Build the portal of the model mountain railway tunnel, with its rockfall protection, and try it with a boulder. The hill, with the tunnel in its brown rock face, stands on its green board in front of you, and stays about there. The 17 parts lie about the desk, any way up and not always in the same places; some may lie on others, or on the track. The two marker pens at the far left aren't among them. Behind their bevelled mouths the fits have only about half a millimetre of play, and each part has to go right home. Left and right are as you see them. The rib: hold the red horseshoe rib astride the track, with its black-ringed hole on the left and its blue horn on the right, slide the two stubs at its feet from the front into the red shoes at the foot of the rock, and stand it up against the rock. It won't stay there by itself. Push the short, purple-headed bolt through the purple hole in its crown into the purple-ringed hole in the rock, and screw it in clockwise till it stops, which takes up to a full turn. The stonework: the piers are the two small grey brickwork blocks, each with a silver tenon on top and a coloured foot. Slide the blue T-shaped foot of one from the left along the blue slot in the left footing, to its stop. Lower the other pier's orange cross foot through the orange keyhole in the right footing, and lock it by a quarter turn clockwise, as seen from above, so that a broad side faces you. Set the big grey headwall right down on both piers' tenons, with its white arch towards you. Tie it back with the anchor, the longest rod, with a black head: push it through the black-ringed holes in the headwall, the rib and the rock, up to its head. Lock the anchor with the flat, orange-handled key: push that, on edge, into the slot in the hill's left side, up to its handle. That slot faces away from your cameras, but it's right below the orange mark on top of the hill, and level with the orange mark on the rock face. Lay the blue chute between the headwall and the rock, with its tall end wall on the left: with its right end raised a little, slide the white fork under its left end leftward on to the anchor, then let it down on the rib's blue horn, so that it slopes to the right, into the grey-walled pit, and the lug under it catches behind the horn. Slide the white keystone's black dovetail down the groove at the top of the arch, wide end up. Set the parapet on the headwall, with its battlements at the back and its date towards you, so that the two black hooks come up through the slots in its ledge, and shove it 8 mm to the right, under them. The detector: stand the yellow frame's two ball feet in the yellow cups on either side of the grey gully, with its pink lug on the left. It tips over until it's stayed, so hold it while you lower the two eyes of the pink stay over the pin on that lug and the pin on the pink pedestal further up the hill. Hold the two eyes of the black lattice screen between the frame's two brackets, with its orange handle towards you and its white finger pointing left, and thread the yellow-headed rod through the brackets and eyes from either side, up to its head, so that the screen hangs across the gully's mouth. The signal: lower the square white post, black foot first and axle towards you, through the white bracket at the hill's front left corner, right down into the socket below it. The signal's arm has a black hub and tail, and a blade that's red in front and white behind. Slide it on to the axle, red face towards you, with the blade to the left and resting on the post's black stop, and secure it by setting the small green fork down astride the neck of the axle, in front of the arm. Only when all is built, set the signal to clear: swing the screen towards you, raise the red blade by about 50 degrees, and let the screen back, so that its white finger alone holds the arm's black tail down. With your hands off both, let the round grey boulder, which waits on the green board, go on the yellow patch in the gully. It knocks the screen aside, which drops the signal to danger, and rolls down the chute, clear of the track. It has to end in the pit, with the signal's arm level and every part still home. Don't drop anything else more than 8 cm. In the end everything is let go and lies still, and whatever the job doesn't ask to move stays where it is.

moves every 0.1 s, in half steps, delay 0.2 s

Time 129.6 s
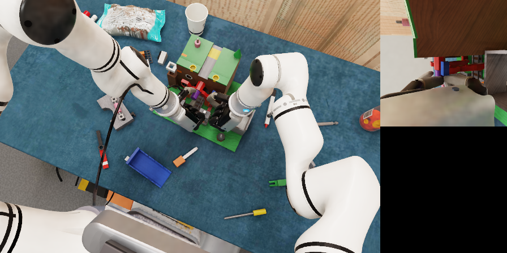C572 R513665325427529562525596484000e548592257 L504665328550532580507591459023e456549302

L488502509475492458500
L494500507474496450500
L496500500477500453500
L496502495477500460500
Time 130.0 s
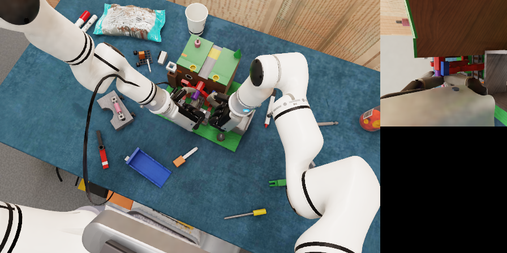C572 R513665325427529562525596484000e548592257 L504665328559527576531579447023e442557309

L498502494487500477500
L498504494495500493500
L499500498
L499500498
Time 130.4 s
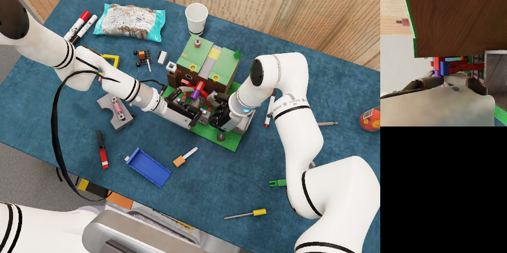C572 R513665325427529562525596484000e548592257 L504665328564523574544567440024e433567311

hold
hold
hold
L499500503500500500472
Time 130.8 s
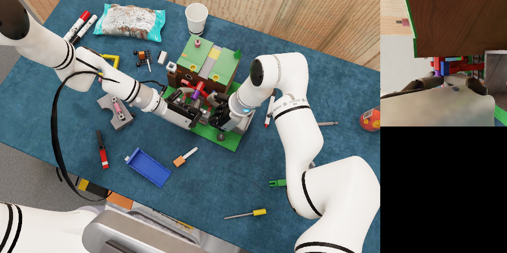C572 R513665325427529562525596484000e548592257 L504665327564523573545567440024e433567311

L499500503500500500472
L498500501500500500485
L498500501500500500485
L500500500500500500485
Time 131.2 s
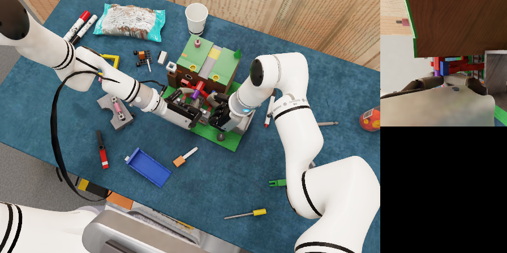C572 R513665325427529562525596484000e548592257 L504665327564523573545567440020e434565311

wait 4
L500500500506500515490
L501500502513500527490
L499500503517500532490
L499500503517500532490
L501500502518500534490
L499500503518500534490
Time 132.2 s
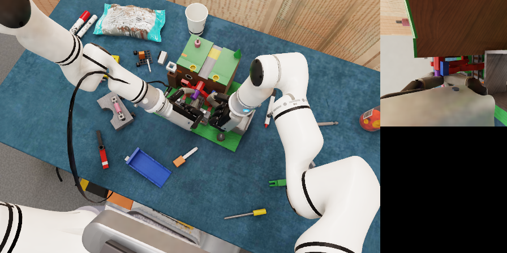C572 R513665325427529562525596484000e548592257 L504665327558528576530580447019e442557309

L498500501518500534490
L498500501518500534490
L498500501513502521490
L498500501505504507490
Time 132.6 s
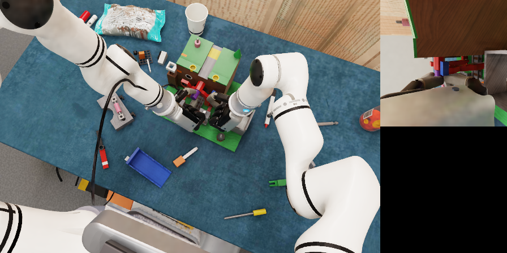C572 R513665325427529562525596484000e548592257 L504665327550532580510590457019e453549304

hold
hold
hold
hold
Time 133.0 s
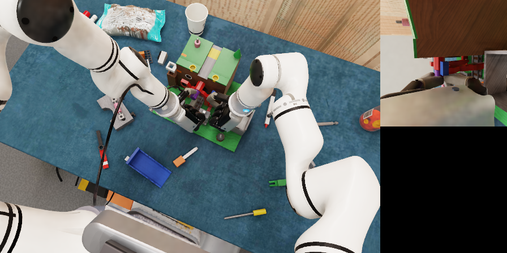C572 R513665325427529562525596484000e548592257 L504665327550532580507591459019e459547300

L500500500501500502518
L500500500501500502518
L500500500500500500513
L502500499499500498505
hold
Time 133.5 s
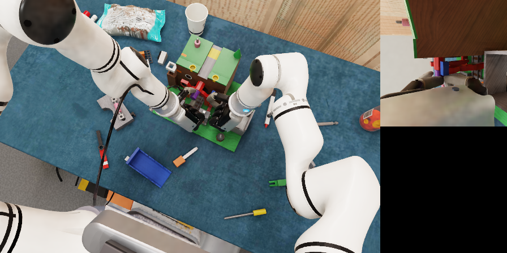C572 R513665325427529562525596484000e548592257 L503665328550532580506591459025e459547300

hold
hold
R511500485 L502498495
R522500468 L503496490
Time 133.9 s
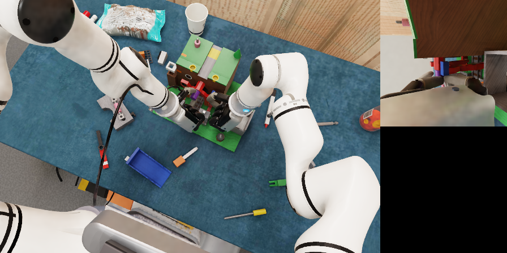C572 R513665325427529562525596484000e549592255 L504665328550532580507591459025e459547300

R542494455 L501494487
R553484455 L502494488
R582484463500498485500 L502494488
R603488467499496470500 L499494487
